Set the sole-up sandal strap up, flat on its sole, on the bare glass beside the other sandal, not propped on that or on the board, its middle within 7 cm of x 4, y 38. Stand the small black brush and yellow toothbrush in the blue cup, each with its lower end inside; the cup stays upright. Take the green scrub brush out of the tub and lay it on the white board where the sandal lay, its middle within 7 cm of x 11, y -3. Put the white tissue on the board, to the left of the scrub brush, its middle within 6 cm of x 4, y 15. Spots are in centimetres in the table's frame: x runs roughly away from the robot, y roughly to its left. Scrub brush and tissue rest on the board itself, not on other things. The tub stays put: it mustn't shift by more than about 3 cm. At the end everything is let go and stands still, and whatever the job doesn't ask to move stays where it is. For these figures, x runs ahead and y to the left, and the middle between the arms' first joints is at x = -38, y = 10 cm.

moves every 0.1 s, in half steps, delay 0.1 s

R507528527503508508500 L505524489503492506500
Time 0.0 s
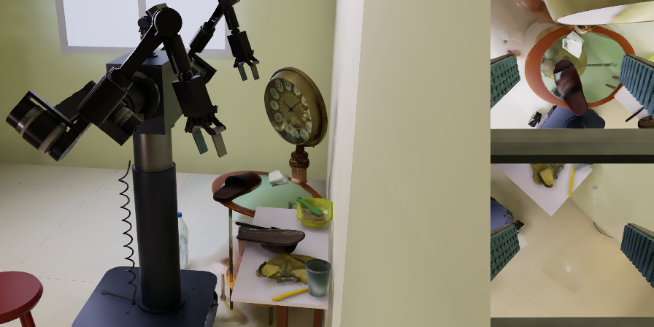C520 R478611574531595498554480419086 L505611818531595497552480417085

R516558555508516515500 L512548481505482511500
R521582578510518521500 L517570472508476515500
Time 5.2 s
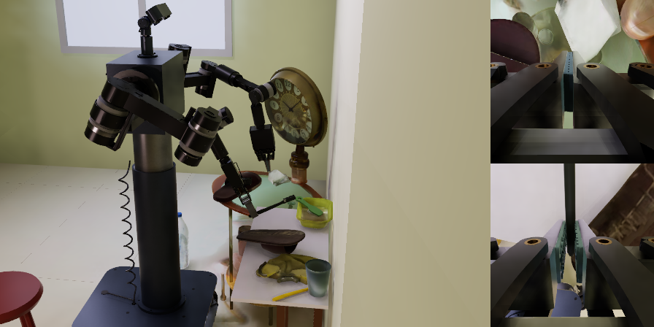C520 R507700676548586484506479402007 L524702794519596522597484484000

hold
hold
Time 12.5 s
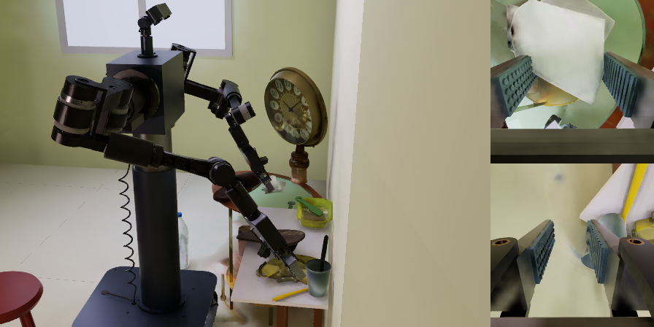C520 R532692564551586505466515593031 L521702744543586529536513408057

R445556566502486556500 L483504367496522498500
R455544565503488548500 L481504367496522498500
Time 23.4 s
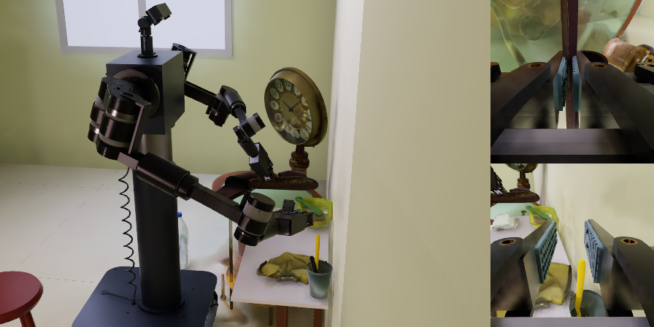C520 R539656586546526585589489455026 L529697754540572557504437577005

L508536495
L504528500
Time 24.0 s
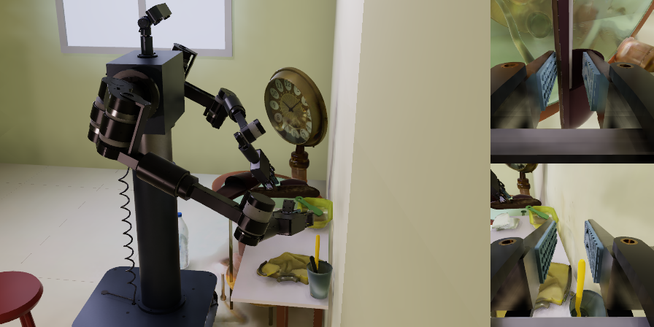C520 R539656586546526585589489455026 L530705752541573554504439579026

L497536472
L497534476
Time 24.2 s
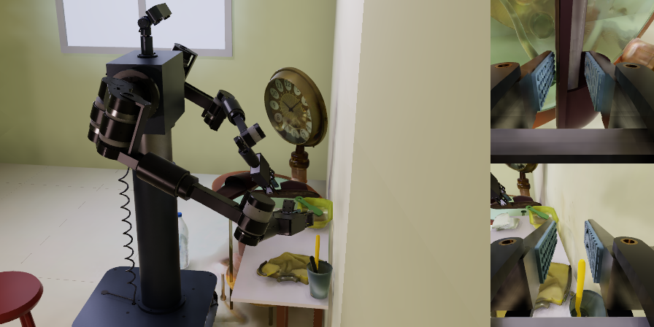C520 R539656586546526585589489455026 L530708750541573554504439579029

L498528482
L499522488
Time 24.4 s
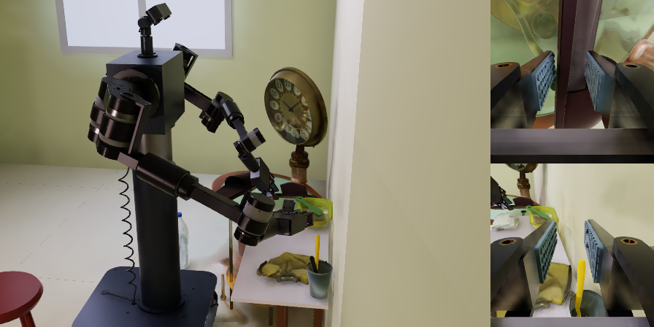C520 R539656586546526585589489455026 L530712748541573554504439579029

L499510494
hold
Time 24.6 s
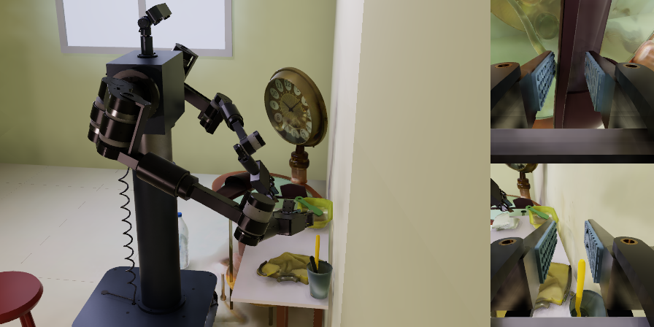C520 R539656586546526585589489455026 L530714747541573554504439579029

hold
hold
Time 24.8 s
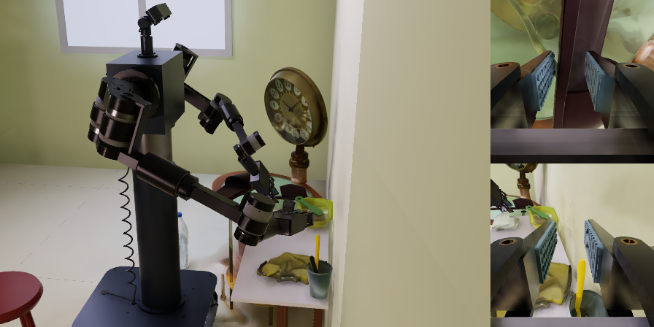C520 R539656586546526585589489455026 L530714747541573554504439579029

L488500483
L476498468
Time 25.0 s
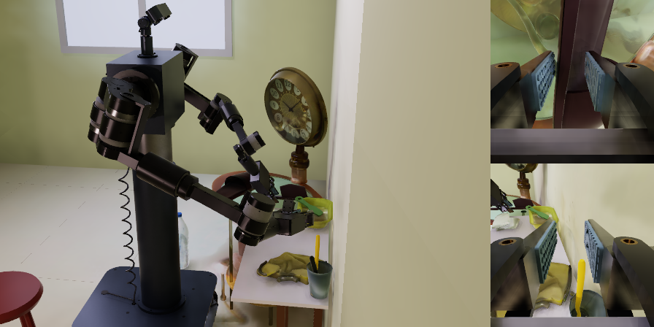C520 R539656586546526585589489455026 L529714746541573554504439579029

L472488463
L472478465
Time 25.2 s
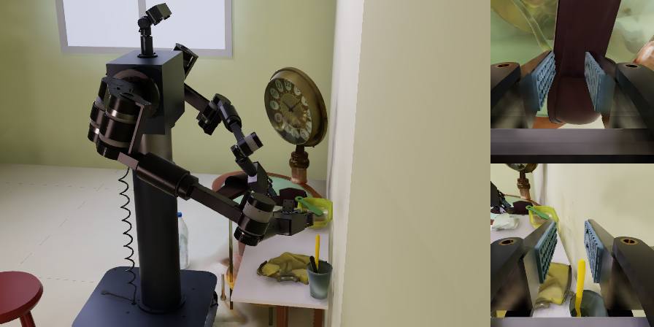C520 R539656586546526585589489455026 L527713742541573554504439579029

L478450464500504504500
L484426464499506506500
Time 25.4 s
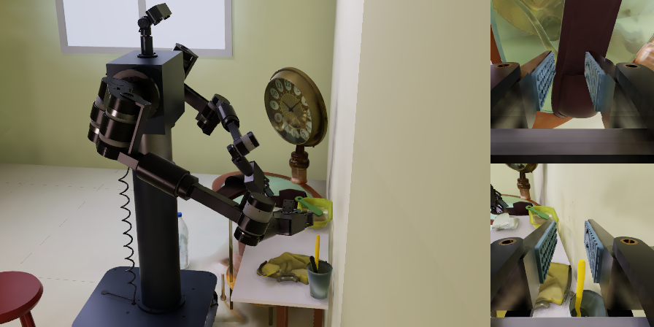C520 R539656586546526585589489455026 L524710739541574554505439579029

L531436452482526516529
L574454438467546528529
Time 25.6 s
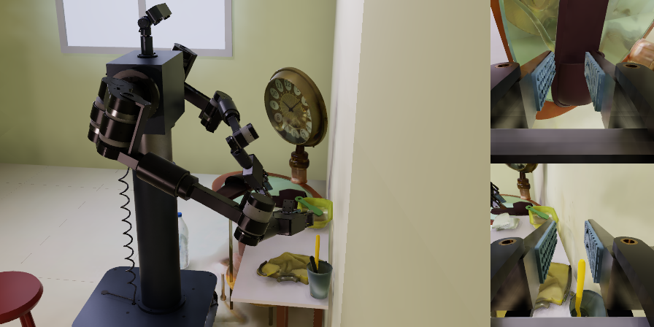C520 R539656586546526585589489455026 L523703734540577550513442580032

L598462443458548525521
L600468437456548523505
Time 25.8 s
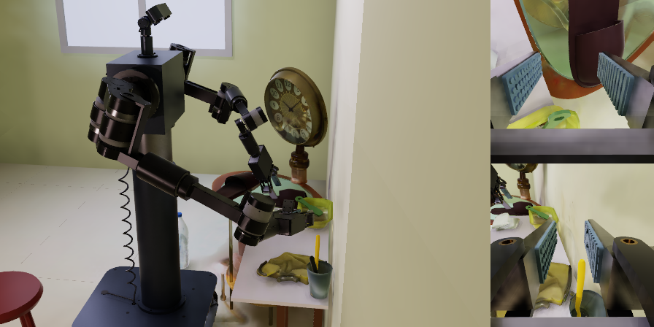C520 R539656586546526585589489455026 L532699727539586531533455583054

L600472439454546519500
L600474439447546514500
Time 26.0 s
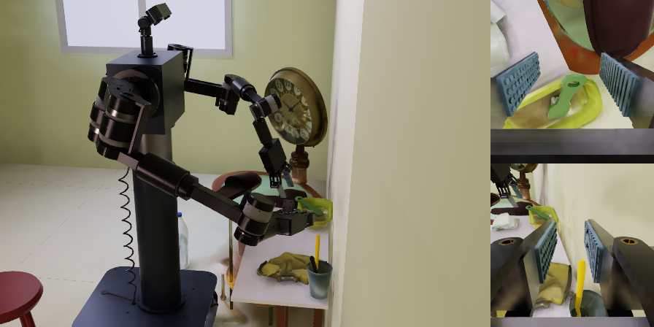C520 R539656586546526585589489455026 L542696720535593509553472580056

L585480452453536507500
L570484464458528505500
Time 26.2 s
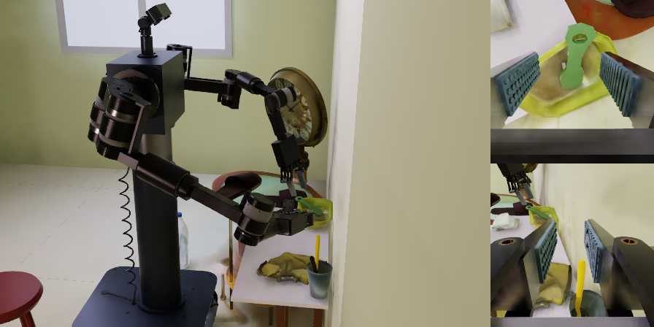C520 R539656586546526585589489455026 L552693713531594486567489573056

L536492480476514503500
L510498499492498501500
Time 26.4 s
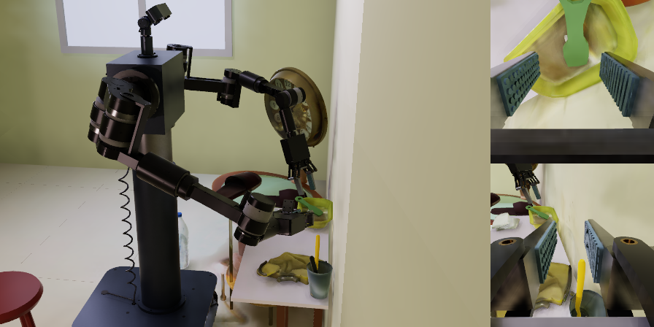C520 R539656586546526585589489455026 L558692709528592471574499567056

hold
hold
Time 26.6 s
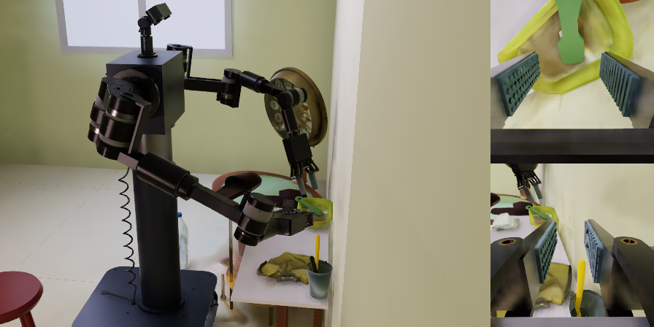C520 R539656586546526585589489455026 L559692709528591470574500568056

hold
hold
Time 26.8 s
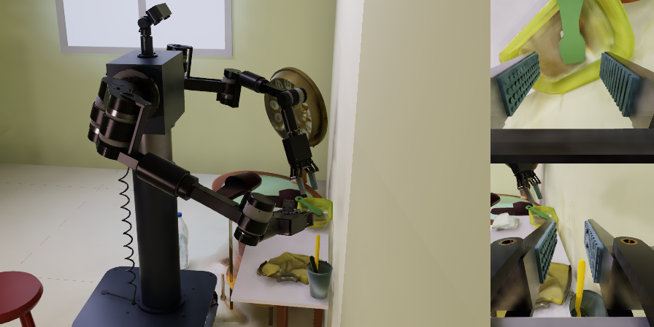C520 R539656586546526585589489455026 L558692709528591470574500567056

L509524491500502500500
L519546486
L518554482502502502500
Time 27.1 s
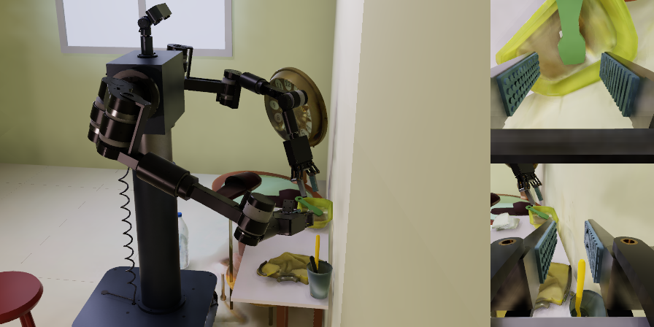C520 R539656586546526585589489455026 L560695708527591469574500567056

L516554482
L512546483
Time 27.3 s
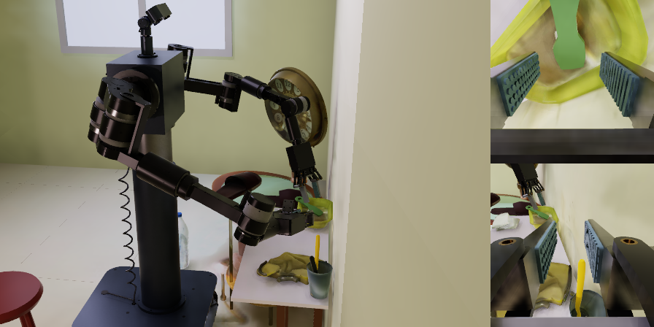C520 R539656586546526585589489455026 L562701707527592470575500567056

L510540485
L507530487
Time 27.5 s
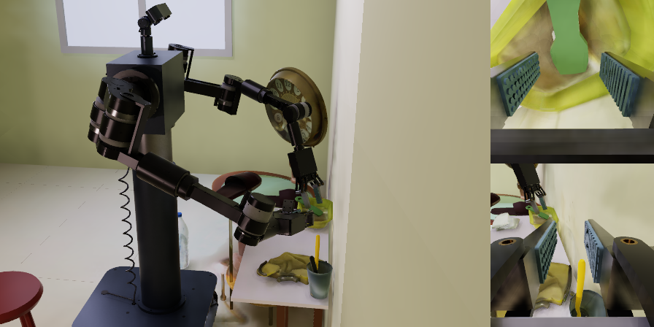C520 R539656586546526585589489455026 L563705705526592470575500567056

L503522492
L504512496500500500460
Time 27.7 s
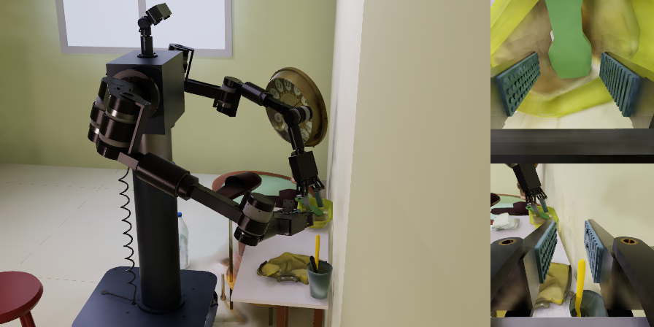C520 R539656586546526585589489455026 L564708704526592470575500567056

L502504498500500500460
L500500500500500500460
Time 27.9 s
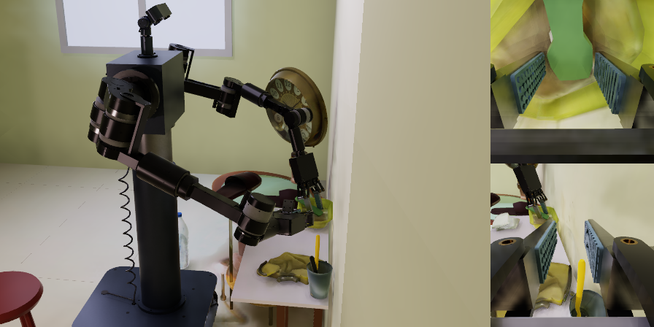C520 R539656586546526585589489455026 L564709704526592470574500567040

L500500500500500500467
L498500500500500500467
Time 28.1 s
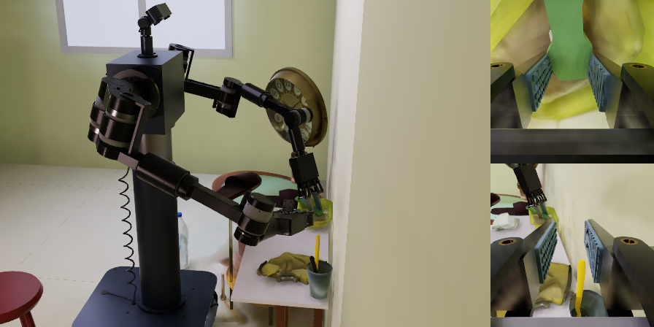C520 R539656586546526585589489455026 L564709704526592470574500567033

L500500500500500500468
L500478500
L500454500
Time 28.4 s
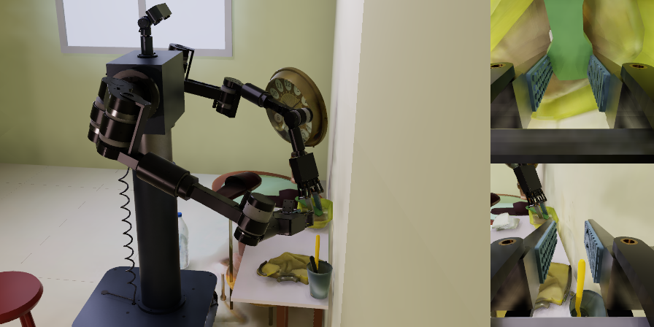C520 R539656586546526585589489455026 L564709704526592470575500567033

L500428496
L500412496500502498490
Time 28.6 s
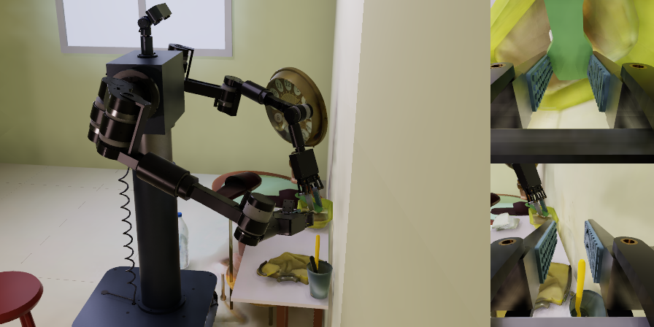C520 R539656586546526585589489455026 L564703703526592470575500566033

L480438450497504492490
L463472405494504487490
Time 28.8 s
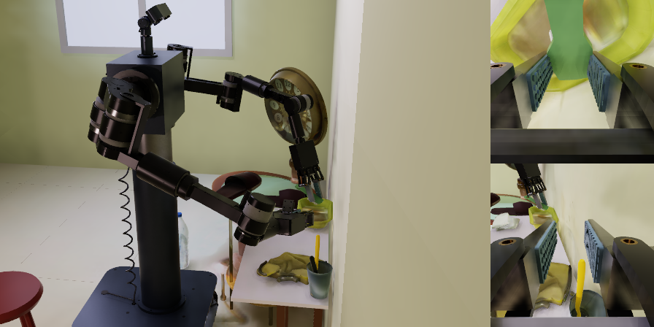C520 R539656586546526585589489455026 L564695702528591470575499566033

L447496381493508487490
L447506381493510487490
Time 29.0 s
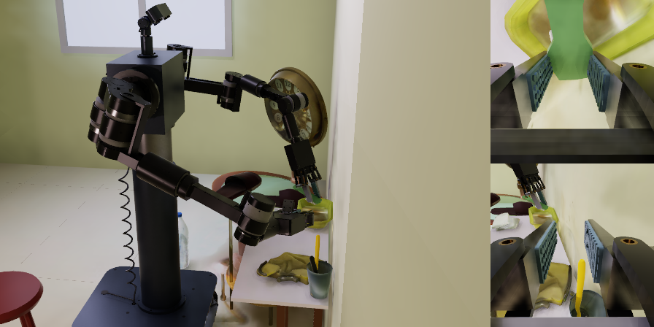C520 R539656586546526585589489455026 L560692691532589467576497565033

L445516383491510487490
L443522384489508489490
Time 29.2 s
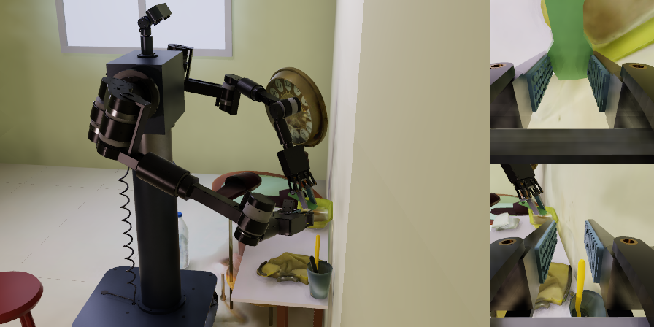C520 R539656586546526585589489455026 L554693678534586463578496563033

L444534390489508489490
L442544392489508489490
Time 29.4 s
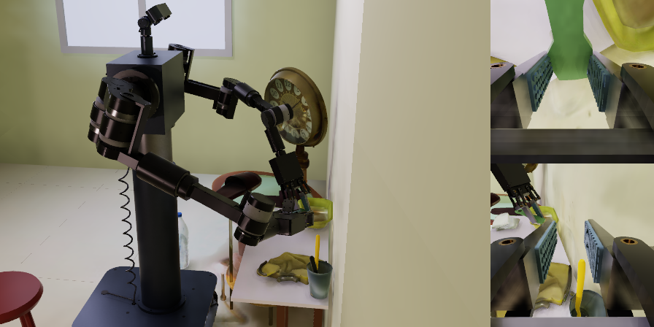C520 R539656586546526585589489455026 L548696666537583459579495561033

L450548411489506489490
L460546426489506489490
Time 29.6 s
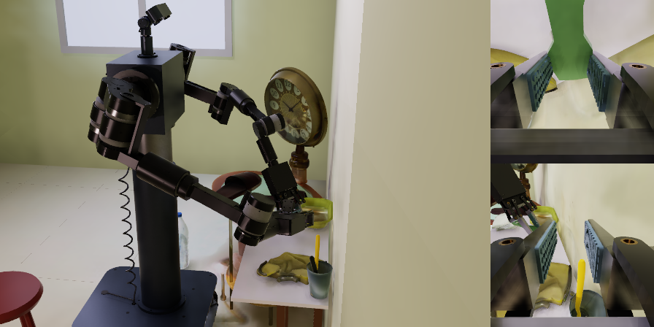C520 R539656586546526585589489455026 L543701656539580454580495559033

L478526462493504495490
L491508491
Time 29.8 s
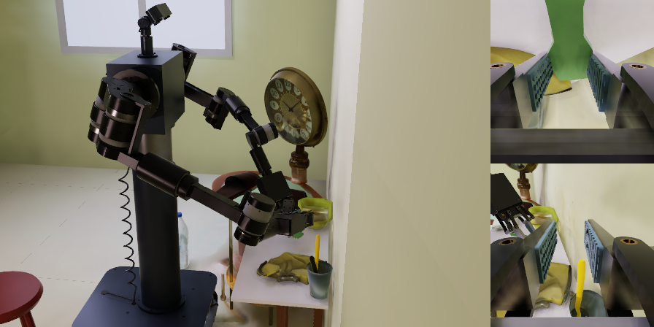C520 R539656586546526585589489455026 L539705650541577451581494558033

hold
hold
